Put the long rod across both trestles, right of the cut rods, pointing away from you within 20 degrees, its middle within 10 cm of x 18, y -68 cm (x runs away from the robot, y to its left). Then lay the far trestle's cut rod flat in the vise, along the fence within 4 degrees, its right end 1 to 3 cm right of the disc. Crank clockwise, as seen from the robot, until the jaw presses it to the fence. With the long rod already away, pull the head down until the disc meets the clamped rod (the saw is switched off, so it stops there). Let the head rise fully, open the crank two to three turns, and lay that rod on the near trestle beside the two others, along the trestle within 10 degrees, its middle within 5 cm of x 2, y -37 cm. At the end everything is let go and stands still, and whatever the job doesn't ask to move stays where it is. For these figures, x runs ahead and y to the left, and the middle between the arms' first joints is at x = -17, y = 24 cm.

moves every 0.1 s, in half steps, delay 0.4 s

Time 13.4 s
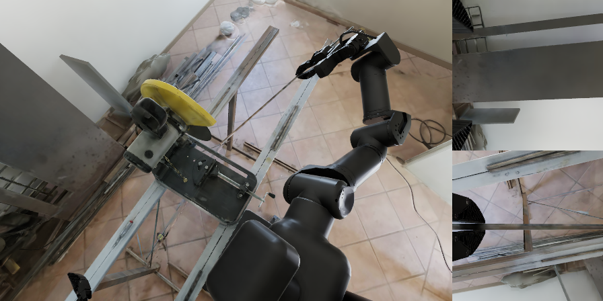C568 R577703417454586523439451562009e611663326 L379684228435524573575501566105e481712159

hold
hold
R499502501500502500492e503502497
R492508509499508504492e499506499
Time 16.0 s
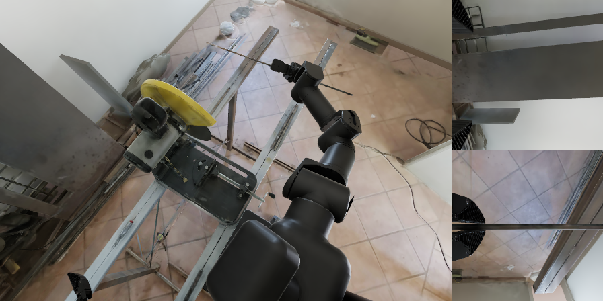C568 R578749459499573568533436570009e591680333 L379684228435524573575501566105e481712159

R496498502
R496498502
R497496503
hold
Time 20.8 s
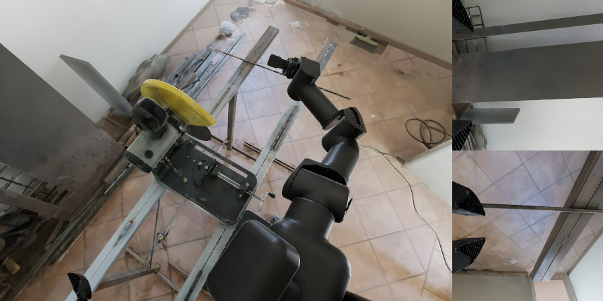C568 R573739458499573568529435570029e593678333 L379684228435524573575501566105e481712159

R315516432483434493500e436506524
R328510420484432485500e433502524
R352502414486432480500e433496524
R380496418489436477500e438490522
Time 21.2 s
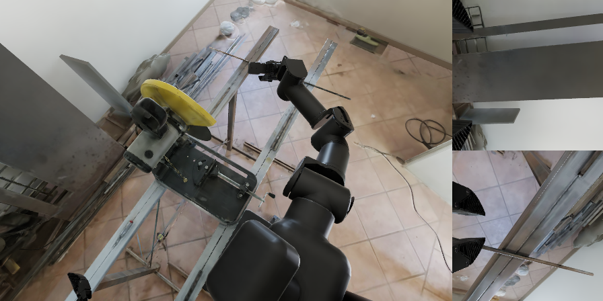C568 R539745451475580555500443582029e584681336 L379684228435524573575501566105e481712159

R411494426493442475500e442486521
R437490439496450475500e450486517
R459490453497458476500e457484515
R474488469500470482500e467486511
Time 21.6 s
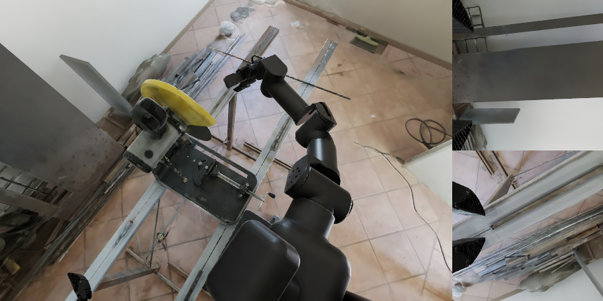C568 R507747434465589528452457577029e572681341 L379684228435524573575501566105e481712159

R486492482499482489500e481492507
R493498493498492496500e490496502
hold
hold
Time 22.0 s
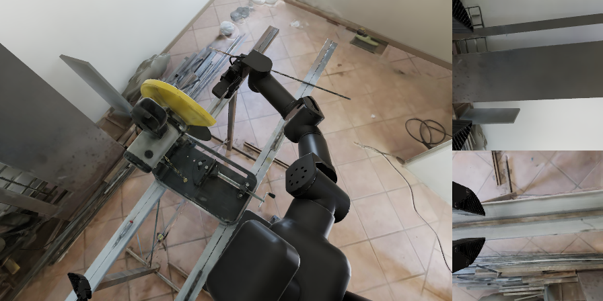C568 R496745422475596515422471556029e562678344 L379684228435524573575501566105e481712159

hold
hold
hold
hold
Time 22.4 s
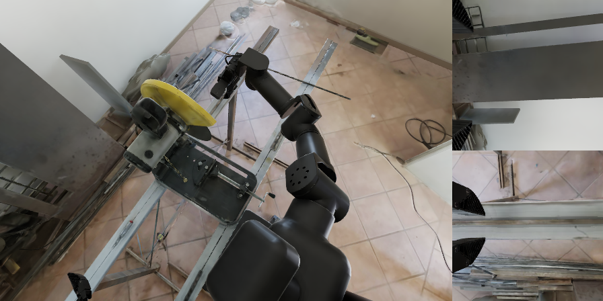C568 R495744420478597513418474552029e560677345 L379684228435524573575501566105e481712159

hold
R497512500500500500493
R497524500500500500493
R497530500500500500494
R499528501
R497528500
R496528502
R497522500
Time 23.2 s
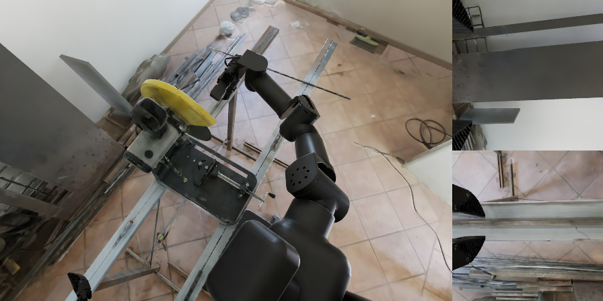C568 R494748420478597513418474551024e559677345 L379684228435524573575501566105e481712159

R499514501
R499510501
R500510500
R500510500
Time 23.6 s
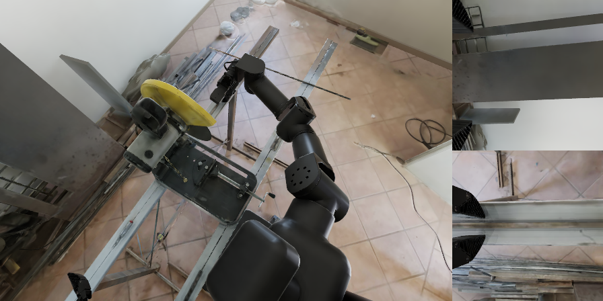C568 R494754421478597513418474551022e556678345 L379684228435524573575501566105e481712159

R501512499
R503516497
R502516494500500497478
R504514493500500497478
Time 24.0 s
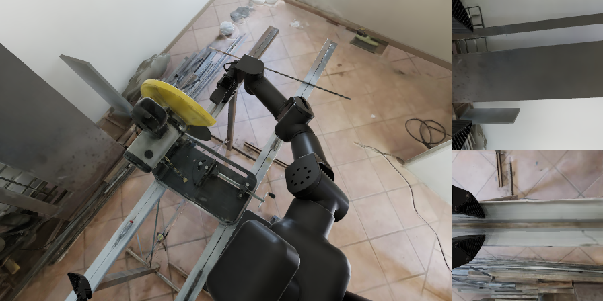C568 R493755421477596513418474551022e555678345 L379684228435524573575501566105e481712159

R500500500500500500486
R500500500500500500492
R501502499500500500492
R500502500500500500492
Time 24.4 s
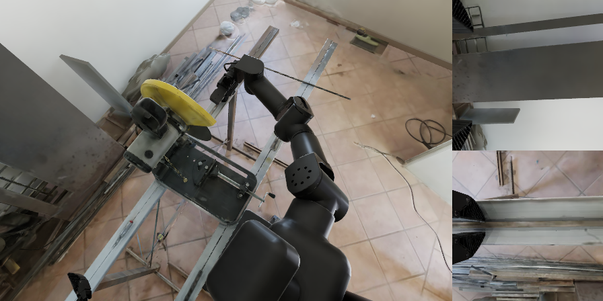C568 R493756422477596514419473551011e554678345 L379684228435524573575501566105e481712159

hold
hold
hold
hold
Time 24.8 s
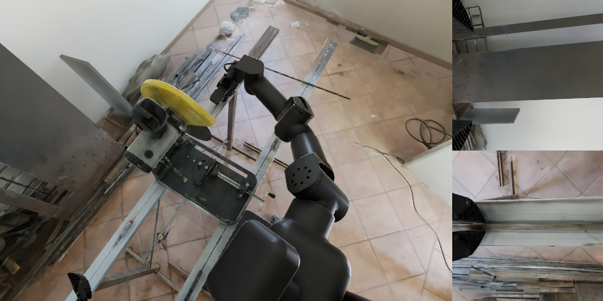C568 R493756422477596514418473551008e554678345 L379684228435524573575501566105e481712159

hold
R503490497
R505478494
R507468495
R507464498
R505466497
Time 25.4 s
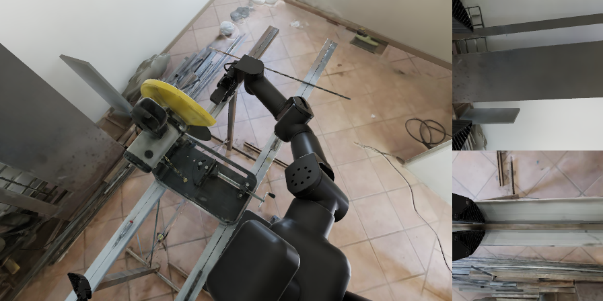C568 R494756421478596514418474551008e555678345 L379684228435524573575501566105e481712159

R504474498
R504474498
R507468498
R507464498
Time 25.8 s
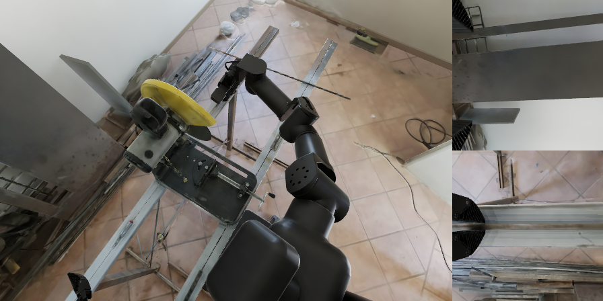C568 R495751420478597514418474552008e559679344 L379684228435524573575501566105e481712159

R507464498
R505466497500498500492
R503472500
R500482503
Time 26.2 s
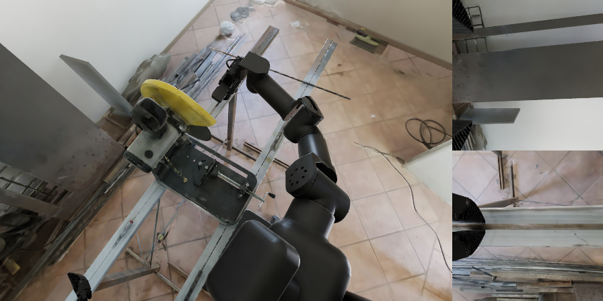C568 R496747419478597514418474552008e563678344 L379684228435524573575501566105e481712159

R499490501
R500492503
R500492503
R500492503
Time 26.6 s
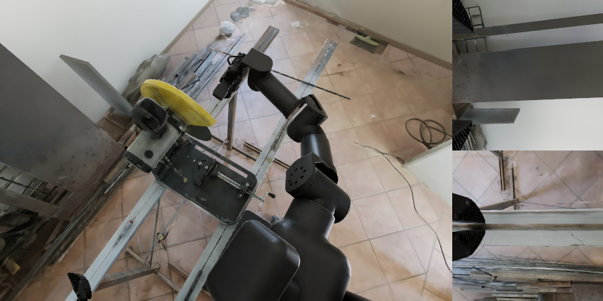C568 R497742418478597513418475551008e565678344 L379684228435524573575501566105e481712159

R500492503
R499494501
hold
hold
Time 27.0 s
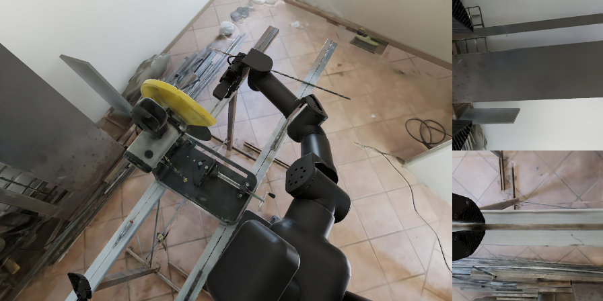C568 R497742418478597513418474551008e565678344 L379684228435524573575501566105e481712159

hold
Re503500500
R501496499501502501492e510502498
R505492494503504503492e522506493
R506490487503506505492e532508488
R507484483503506505492e540508488
R510480477503506505492e547504486
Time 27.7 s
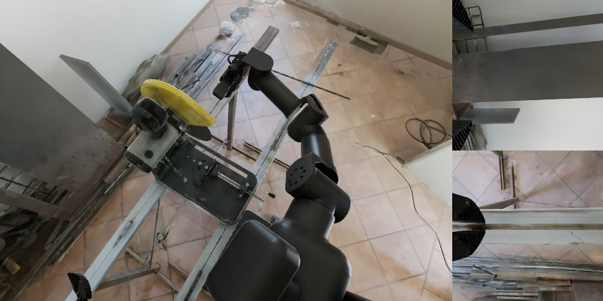C568 R497741418478597514418474551008e566678344 L379684228435524573575501566105e481712159

R511474470505506507492e553502483
R512470460506506505492e560498481
R511466448504504504492e561492479
R508464437504500504492e560486481
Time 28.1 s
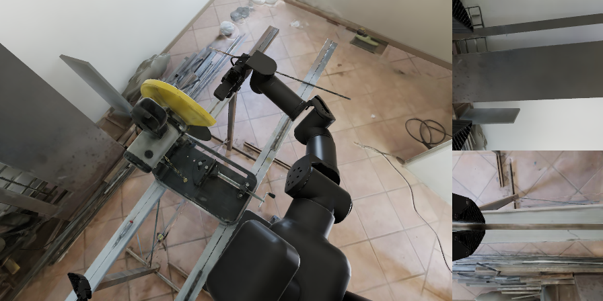C568 R498738415475595517422470554008e573679342 L379684228435524573575501566105e481712159

R506464427e560480481
R505466416501498501492e557476481
R501468408501496501492e553472483
R502474401500494500492e549468484
